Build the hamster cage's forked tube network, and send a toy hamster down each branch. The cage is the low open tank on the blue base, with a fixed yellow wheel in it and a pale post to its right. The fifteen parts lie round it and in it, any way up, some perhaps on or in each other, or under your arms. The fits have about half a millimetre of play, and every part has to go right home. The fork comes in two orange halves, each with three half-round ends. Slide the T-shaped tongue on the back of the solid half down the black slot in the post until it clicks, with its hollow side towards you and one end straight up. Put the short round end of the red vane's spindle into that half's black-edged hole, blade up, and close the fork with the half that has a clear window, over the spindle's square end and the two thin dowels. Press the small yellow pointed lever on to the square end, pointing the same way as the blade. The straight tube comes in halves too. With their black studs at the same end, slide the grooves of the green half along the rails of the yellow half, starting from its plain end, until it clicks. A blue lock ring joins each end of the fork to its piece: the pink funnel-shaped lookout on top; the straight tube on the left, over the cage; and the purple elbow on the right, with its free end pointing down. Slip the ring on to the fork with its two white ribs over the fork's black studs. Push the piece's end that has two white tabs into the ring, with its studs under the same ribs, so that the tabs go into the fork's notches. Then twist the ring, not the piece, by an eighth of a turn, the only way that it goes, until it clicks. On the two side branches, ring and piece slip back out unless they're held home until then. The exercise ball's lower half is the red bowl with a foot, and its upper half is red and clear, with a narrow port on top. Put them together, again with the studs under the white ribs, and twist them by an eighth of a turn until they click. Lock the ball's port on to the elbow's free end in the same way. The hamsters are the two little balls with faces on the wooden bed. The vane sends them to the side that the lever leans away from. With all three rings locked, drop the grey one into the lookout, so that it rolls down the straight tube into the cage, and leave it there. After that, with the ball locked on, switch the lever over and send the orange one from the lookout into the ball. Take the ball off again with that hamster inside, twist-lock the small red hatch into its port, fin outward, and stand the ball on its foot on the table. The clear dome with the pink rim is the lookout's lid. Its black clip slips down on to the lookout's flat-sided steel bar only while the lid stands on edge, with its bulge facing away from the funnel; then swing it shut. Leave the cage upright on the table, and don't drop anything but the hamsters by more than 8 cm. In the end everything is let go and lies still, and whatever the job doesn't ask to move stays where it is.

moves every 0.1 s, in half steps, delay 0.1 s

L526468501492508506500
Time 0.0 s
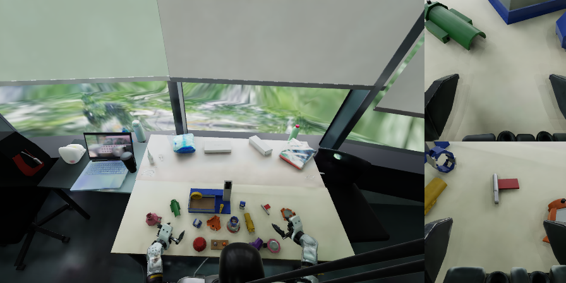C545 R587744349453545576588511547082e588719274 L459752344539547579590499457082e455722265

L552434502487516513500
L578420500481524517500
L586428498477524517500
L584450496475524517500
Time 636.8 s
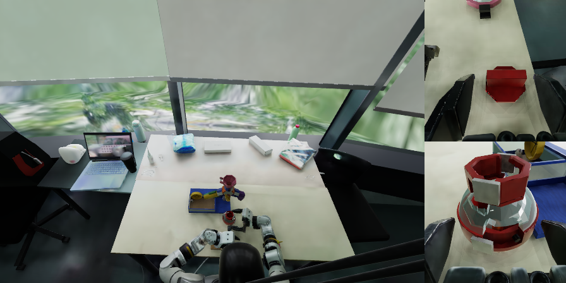C545 R526748353406528520521501598078e566719302 L536749320586550491489501401053e462721294

R490488502
R490488502
R490488502
R492488502
R494490502
R494492502
R494492502
R492488504
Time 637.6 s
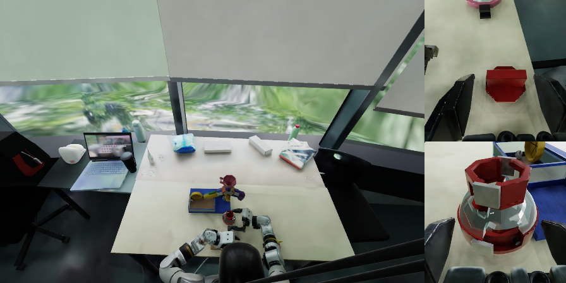C545 R525748353406527520521500598078e566719302 L536749320586550491489501401053e462721294

R490484504504496504500
R490484504504498504500
R492488504
R494494500
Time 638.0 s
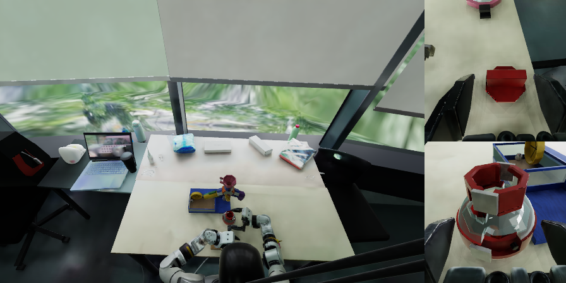C545 R525747353406526520520500598078e566719302 L536749320586550491489501401053e462721294

R498502498500500500500
hold
hold
R498496500
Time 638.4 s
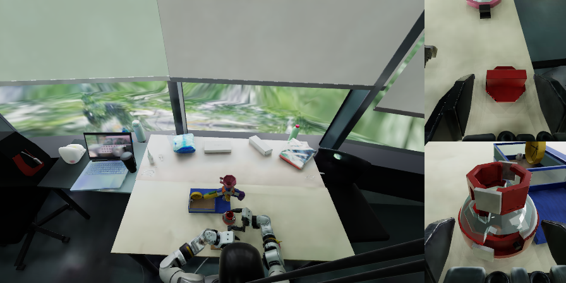C545 R525747353406526520521500598078e566719302 L536749320586550491489501401053e462721294

hold
hold
hold
hold
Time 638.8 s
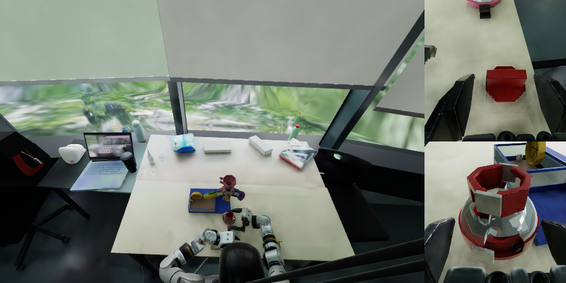C545 R524747353406526520520500598078e566719302 L536749320586550491489501401053e462721294

L500498500
L500496500
R498498500500500500460 L500496500500500498460
R498498500500500500460 L500496498500500498460
R500498500500500500460 L500496500502500498462
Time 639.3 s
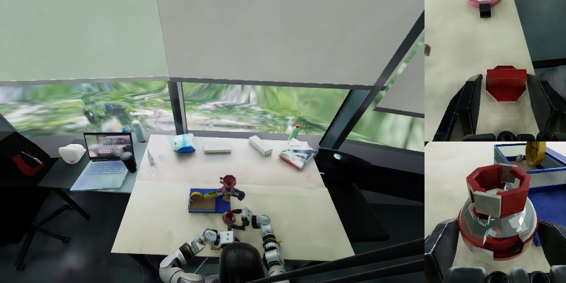C545 R524747353406526520520500598067e566719301 L536749320586551491489501401036e462721294

R500498500500500500460 L500496500502500498467
R500498500500500500460 L500496500502500498467
L500496500500500498467
hold
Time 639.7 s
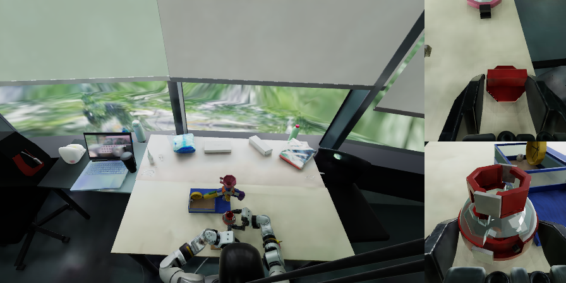C545 R524746352406527520520500598067e566719301 L536749320586550491489501401033e462721294

hold
hold
hold
hold
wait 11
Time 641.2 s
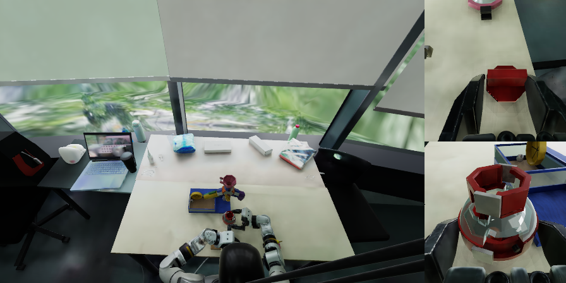C545 R524746352406526520520500598067e566719301 L536749321586550492490501401033e462721294

hold
hold
hold
hold
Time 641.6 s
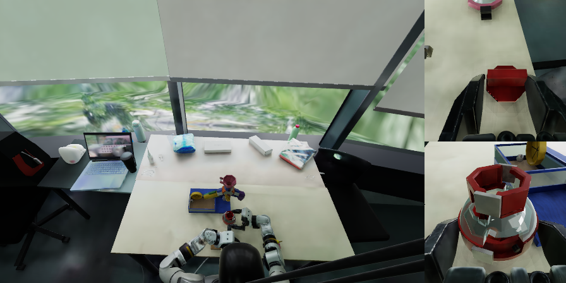C545 R524746352406526520520500598067e566719301 L536749321586550492490501401033e462721294

hold
hold
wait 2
L500466498
L500432498
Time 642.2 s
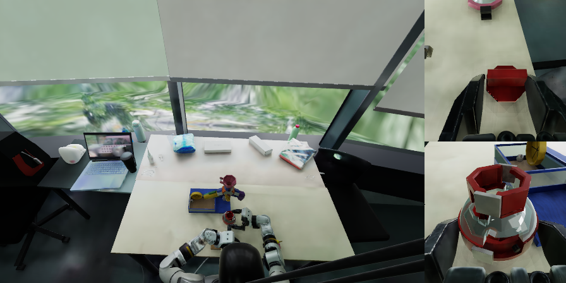C545 R524746352406526520520500598067e566719301 L536748320586550492490501401033e462721294

L496418494500488502490
L492420490500476502490
L488440493498464502490
L484456499498460502490
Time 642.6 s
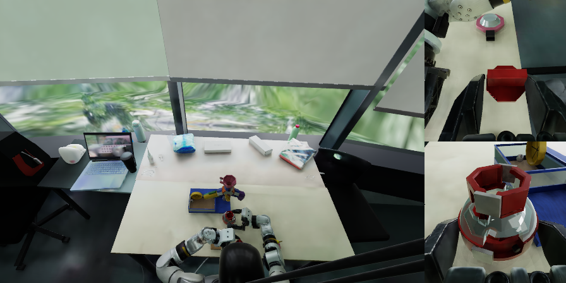C545 R524746352406526520520500598067e566719301 L535734320587550499498502400033e459718295

L482468511498456502490
L481472519498456502490
L481476527498456504490
L478482533496454504490
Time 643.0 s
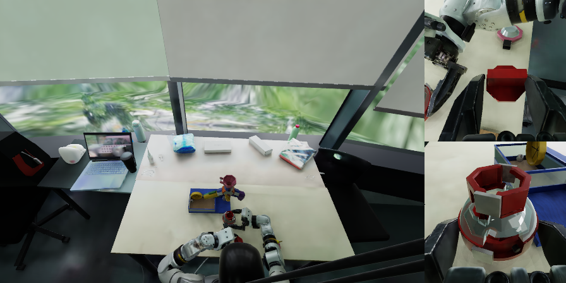C545 R524746352406526520520500598067e566719301 L533727321585549521524501403033e462721294

L478486539496454506490
L474490545496454506490e535502524
L476492549494458506490
L480494551492460502490
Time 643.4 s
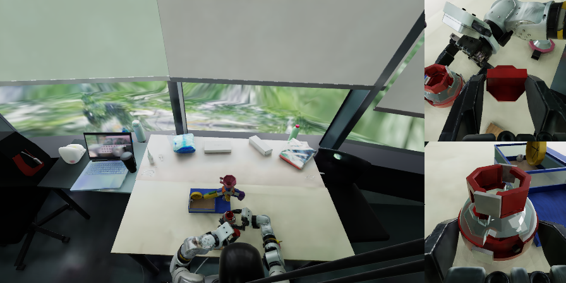C545 R524746352406526520520500598067e566719301 L530722329575549545550502414033e470724297

L487494559492460500490
L487496567494458502490e485472527
L489498571494462500490e485470527
L491502566494466500490
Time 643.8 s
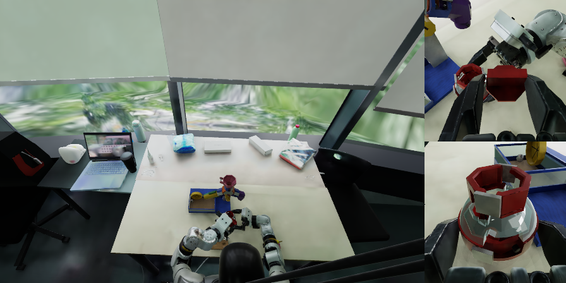C545 R524746352406526520520500598067e566719301 L527720340561550561570501429033e471722301

L495504558494472498490
L492504544496480502490
L494512534498484504490
L495516530500486504490
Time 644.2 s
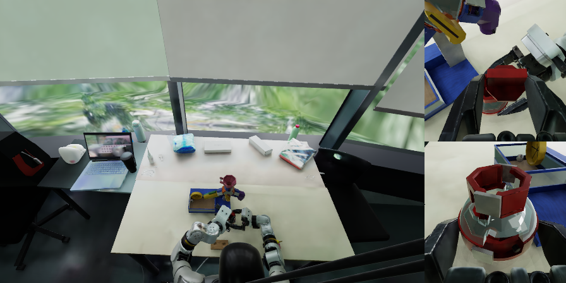C545 R524746352406526520520500598067e566719301 L526720348553552567579498439033e471719304

L495516530500488502490e498496502
L495516526500490502490e496496502
L497512518500492502490
L501512512
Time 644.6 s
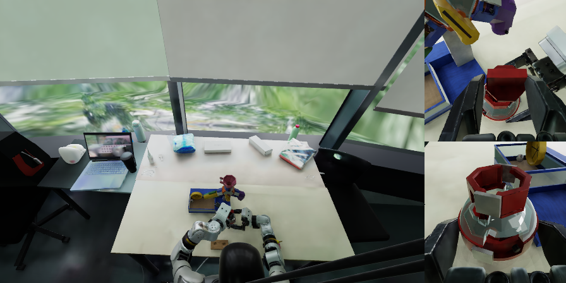C545 R524746352406526520520500598067e566719301 L525722352548552571583498445033e471719304

L500516506
L500520506
L500518504
L500512504
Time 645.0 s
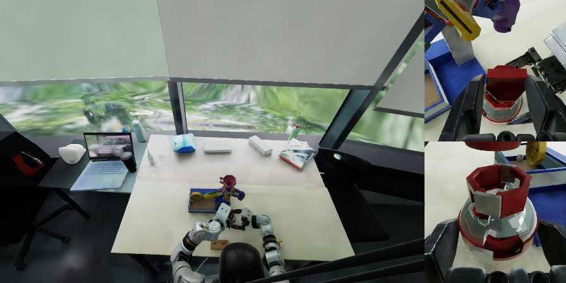C545 R524746352406526520520500598067e566719301 L525725353547552571584498446033e471720303

L500508504
L500504504
L500504502
L498502502
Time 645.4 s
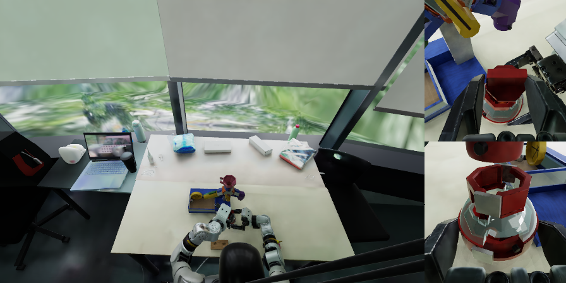C545 R524746352406526520520500598067e566719301 L525726353547552571584498446033e471720303

L498502502
hold
L498502504
L500502504
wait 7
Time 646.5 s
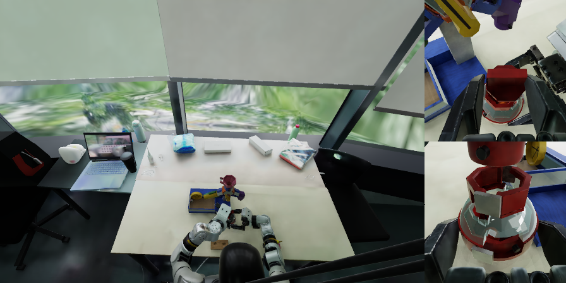C545 R524746352406526520520500598067e566719301 L525726353547552571584499446033e471720303

hold
L498502502
L498504502504500498490
L500504502
hold
